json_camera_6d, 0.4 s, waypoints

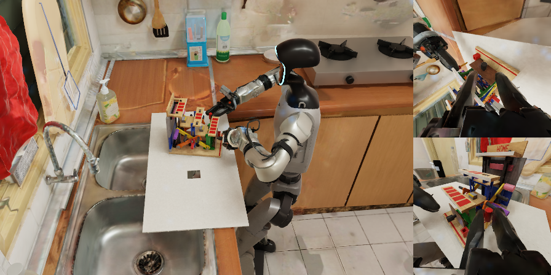R 20 -89 1401, -78 52 -35, -61 -50 61, 13. L 70 5 1316, -31 6 95, -6 99 -9, 31. Camera 919, 0 -77 -64
{"right": {"position": [0.020, -0.089, 1.401], "rotation": [-0.141, -0.691, -0.709, -0.614, -0.501, 0.610], "gripper": 0.013}, "left": {"position": [0.070, 0.005, 1.316], "rotation": [0.948, 0.089, 0.304, -0.064, 0.994, -0.089], "gripper": 0.031}}

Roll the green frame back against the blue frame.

{"right": {"position": [0.020, -0.089, 1.401], "rotation": [-0.143, -0.690, -0.709, -0.614, -0.500, 0.610], "gripper": 0.000}, "left": {"position": [0.070, 0.003, 1.321], "rotation": [0.935, 0.116, 0.336, -0.091, 0.992, -0.088], "gripper": 0.030}}
